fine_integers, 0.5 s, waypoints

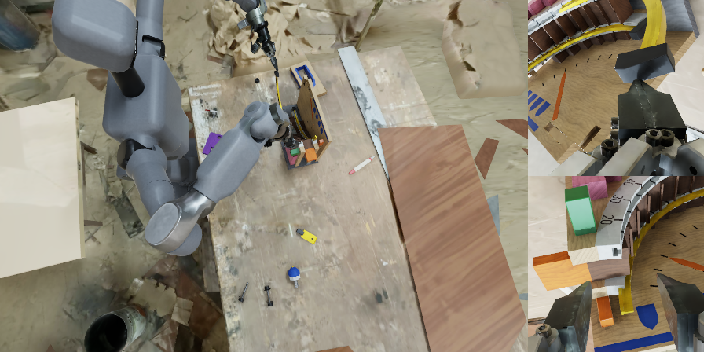R 539 -145 262, 47 17 -86, -16 98 11, 45. L 505 239 185, 35 -73 -58, 39 68 -62, 0. Camera 379 -507 1088, 3 26 -96, 100 -8 1
53949,-14471,26162,-1791,26217,1973,4453,50516,23941,18468,3036,24056,-10458,0

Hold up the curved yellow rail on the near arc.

53950,-14472,26161,-1773,26209,1973,4528,50210,23478,17556,3034,24176,-10626,0
